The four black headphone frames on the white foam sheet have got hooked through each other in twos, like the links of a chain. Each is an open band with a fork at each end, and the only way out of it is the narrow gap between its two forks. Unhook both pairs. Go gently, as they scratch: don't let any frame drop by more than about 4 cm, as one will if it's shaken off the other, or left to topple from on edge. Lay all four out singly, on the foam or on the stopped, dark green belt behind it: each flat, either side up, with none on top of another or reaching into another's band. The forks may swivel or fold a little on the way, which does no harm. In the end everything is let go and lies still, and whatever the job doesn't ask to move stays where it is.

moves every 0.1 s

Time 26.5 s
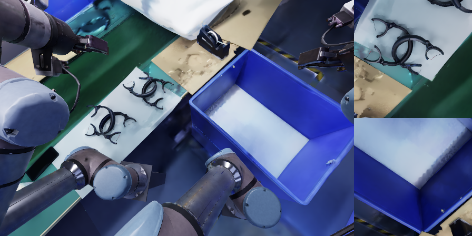C570 R587594318508588547401500517087 L430590341507586550401500514088

L500500500496493500460
L499500499492486501460
L499500499488479501460
L499500499486475501490
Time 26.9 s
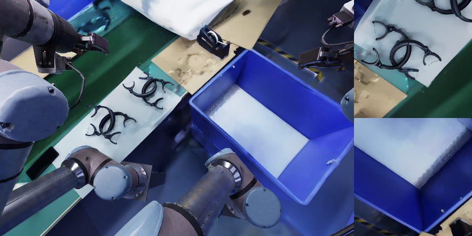C570 R587594318508588547401500517087 L430591340502589546400500505072

L499500499485472501462
L499499499485471502478
L499499500488478502493
L500499500492485501494
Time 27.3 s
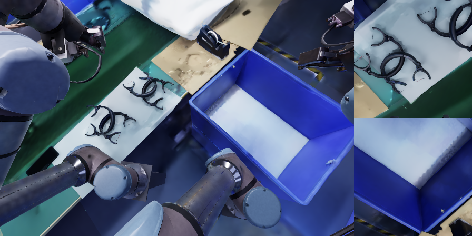C570 R587594318508588547401500517087 L430591340492594534402498483043

L500499500495491501500
L500499500498495500500
hold
L502503505499497500500
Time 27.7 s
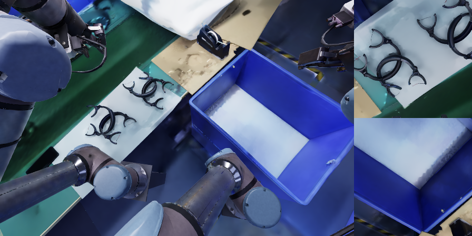C570 R587594318508588547401500517087 L430591340490595531403497477042

L506514517495492500500
L510532534491485500500
L514554552485476500500
L514577567481467500500
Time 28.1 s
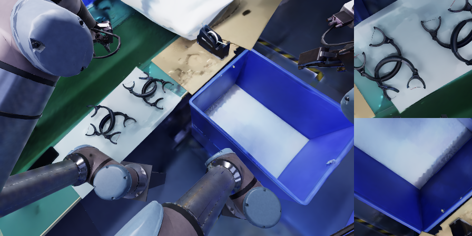C570 R587594318508588547401500517087 L432597347487597523406495467042

L512598575478461501500
L507582560482468501500
L502591558482467501500
L498594552483468502500
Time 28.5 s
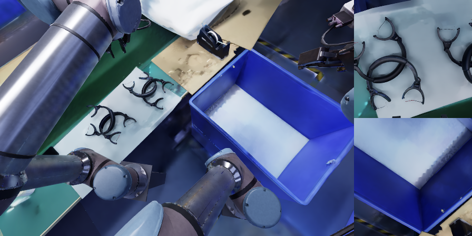C570 R587594318508588547401500517087 L435618363483598502419487442042

L495594546483469503500
L494581536486474503500
L495557524490482502500
L496535514495489501500
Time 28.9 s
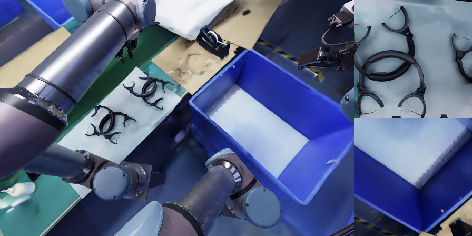C570 R587594318508588547401500517087 L434638372482597486434477428042

L498518508497495500500
L499509504
L499504502
L500502501
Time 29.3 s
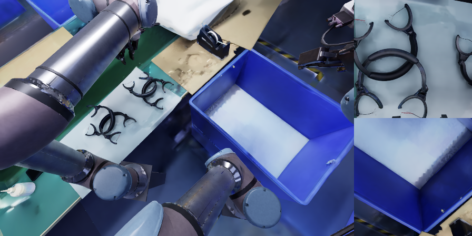C570 R587594318508588547401500517087 L433641373482597483437475426042

hold
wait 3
L499506499
L497525497
L493551493
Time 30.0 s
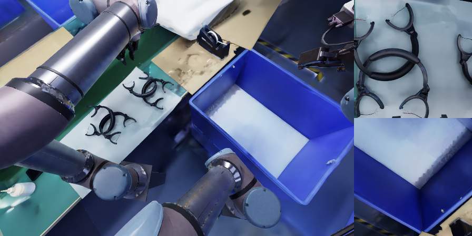C570 R587594318508588547401500517087 L433643374482597484436476427042

L488579486
L483601476
L479612467
L477611459
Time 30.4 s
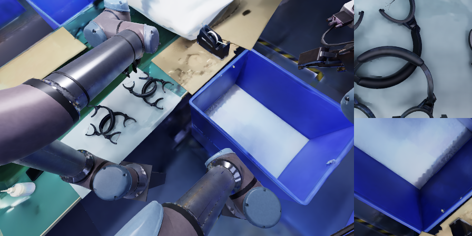C570 R587594318508588547401500517087 L430664369483597484436476427042

L477599456
L481577462
L486551472
L491530482
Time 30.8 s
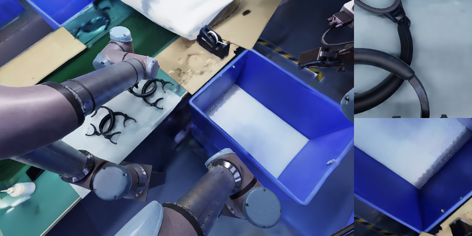C570 R587594318508588547401500517087 L425684361483597484436476427042

L495516490
L497508494
L498503497
hold
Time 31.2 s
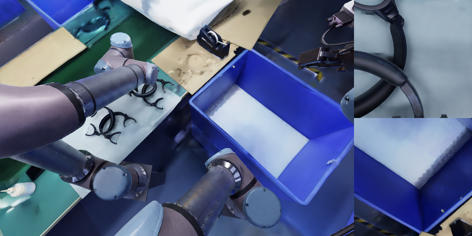C570 R587594318508588547401500517087 L424688358482597483437476427042

hold
L501497502
L501497502
L501497502
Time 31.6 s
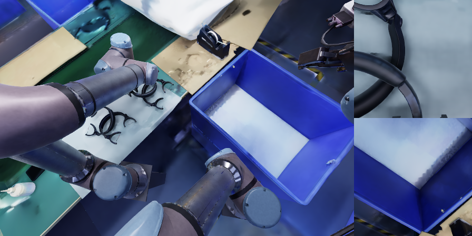C570 R587594318508588547401500517087 L424688358482597483437475427042

L501498502
L501499502
hold
hold
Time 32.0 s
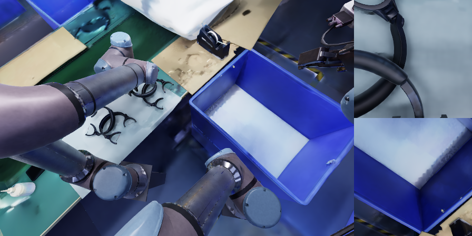C570 R587594318508588547401500517087 L424687359482597483437476427042

hold
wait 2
L500501499500500500460
L500500499500500500460
L500500499499500500460
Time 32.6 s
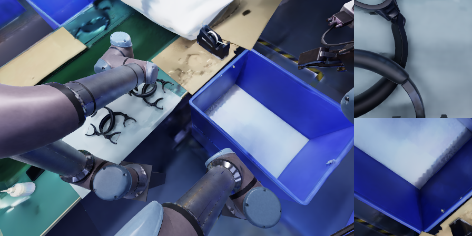C570 R587594318508588547401500517087 L424687359482597484437476426037

hold
L500500499499500500467
L500500499500500500482
L500500501500500500489
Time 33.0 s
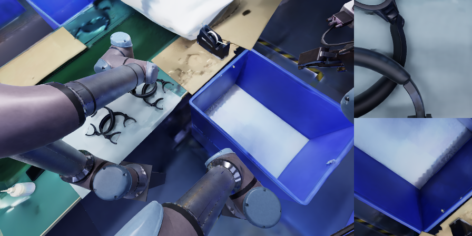C570 R587594318508588547401500517087 L424687358482597483437475427011

L500500501500500500489
L500499501500500500489
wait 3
L496499504500504498490
L491499508499508496490
L487499512498512494490
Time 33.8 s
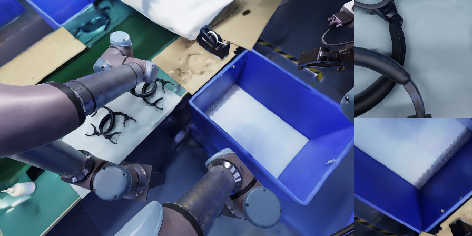C570 R587594318508588547401500517087 L424687359483597483434476429011

L486499513498513494490
L485499515498514493490
L485499516498515493490
L484498517497516493490
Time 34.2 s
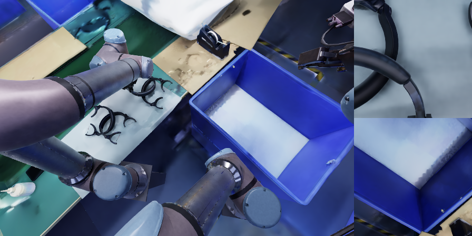C570 R587594318508588547401500517087 L420687363486598483425479437011

L486499515497514494490
L486499515497515494490
L486500516496516494490
L485500517496517493490
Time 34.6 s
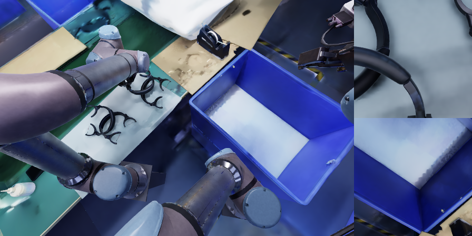C570 R587594318508588547401500517087 L417686366489598482418481446011

L487500515497515494490
L487501515496515494490
L487501516496516494490
L487501517496518494490
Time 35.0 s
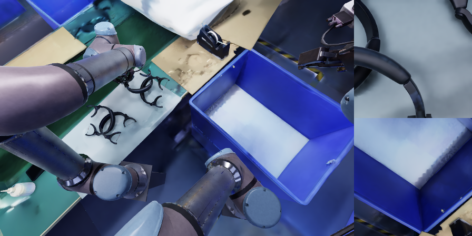C570 R587594318508588547401500517087 L414686371492598480410484460011

L487502519495520493490
L487503520495522493490
L489503517495520493490
L491504517495523493490
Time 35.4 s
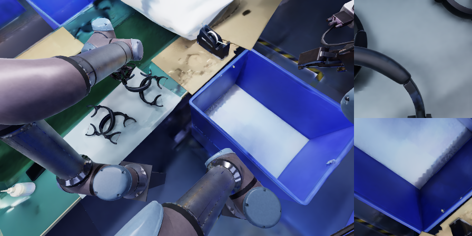C570 R587594318508588547401500517087 L411687375494597478403488477011

L492505518495525492490
L495506517495527492490
L497508516495529491490
L501509513495531491490
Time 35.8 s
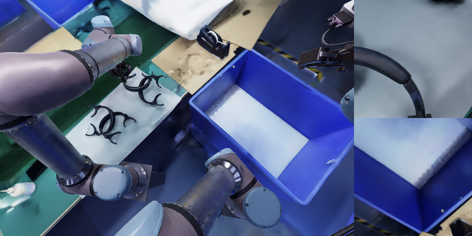C570 R587594318508588547401500517087 L409688379495597475400494499011

L505510510496531491490
L509508507496532491490
L512506505496532491490
L516503503496532492490
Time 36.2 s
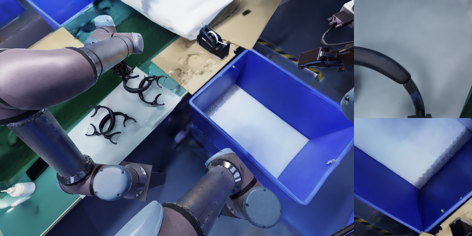C570 R587594318508588547401500517087 L411690382495596473403502525011

L518502501496532492490
L520501499495532493490
L521500498495533494490
L521499498495533496490
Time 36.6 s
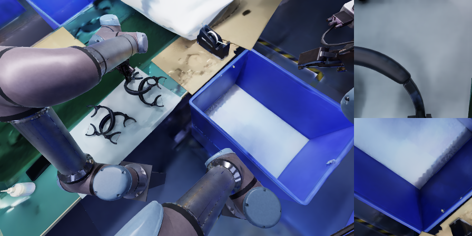C570 R587594318508588547401500517087 L416690382494595471414509549011

L521498498494533497490
L521497499494533500490
L520496499494533502490
L519495500494533504490
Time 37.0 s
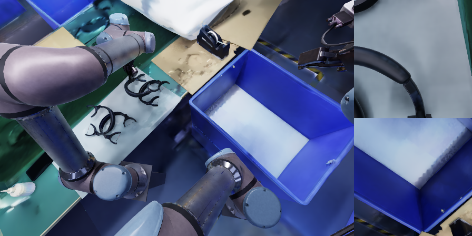C570 R587594318508588547401500517087 L420689381486594469430513571011

L518495501495533506490
L517494502495532507490
L516493503496532509490
L515492503497532510490
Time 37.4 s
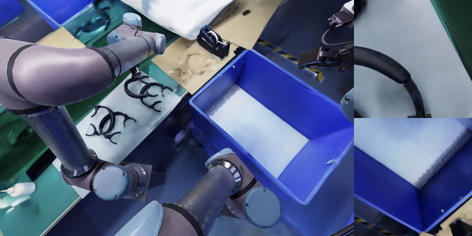C570 R587594318508588547401500517087 L425688382473592471451513586011

L514492502498531511490
L511494501499524508490
L510494501500523508490
L510494501500521508490
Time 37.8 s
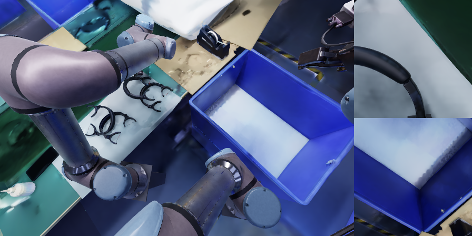C570 R587594318508588547401500517087 L428686382460589477471511595011

L509494501501519508490
L509494500501519506490
L509495500502518505490
L508495500502518504490
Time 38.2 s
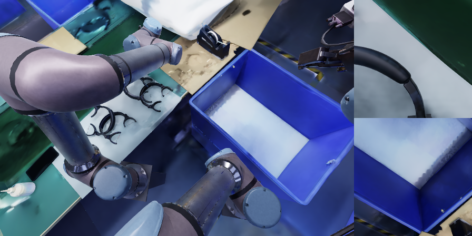C570 R587594318508588547401500517087 L430685383452587485485509599011

L508496499502516503490
L508497500503514496490
L508499500503513490490
L507500500503511487490
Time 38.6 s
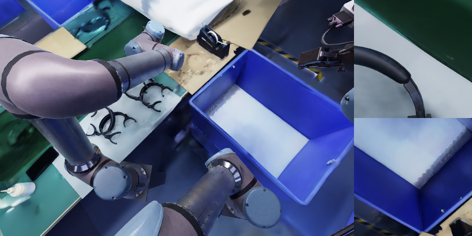C570 R587594318508588547401500517087 L432684383453588493498507600011

L507501500502509483490
L506502499502507481490
L505502499502506480490
L505502499501505480490
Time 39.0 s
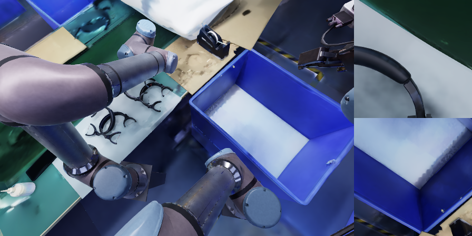C570 R587594318508588547401500517087 L433685383466594497505505600011

L505502500501505481490
L504502500501505482490
L504502500501504483490
L504499500501505480490
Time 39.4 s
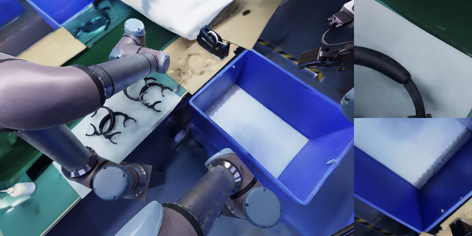C570 R587594318508588547401500517087 L435685383481598499510503599011

L505496499501505476490
L504495499501504480490
L503496499501503486490
L502497499501502492490
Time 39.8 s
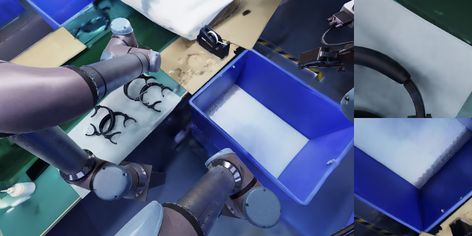C570 R587594318508588547401500517087 L436685383497600500514501599011

L501498499500501496490
hold
hold
hold
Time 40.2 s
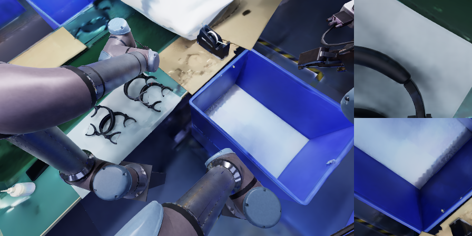C570 R587594318508588547401500517087 L436684383500600500515500599011

hold
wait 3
L498500504
L493500516
L485499533
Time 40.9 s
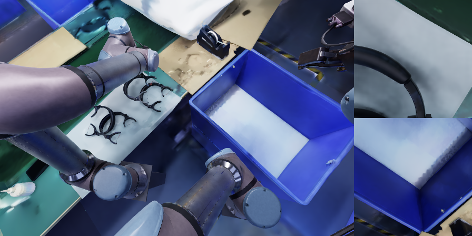C570 R587594318508588547401500517087 L435684384500600500514501599011

L474499554
L461500572
L446502587
L431505597
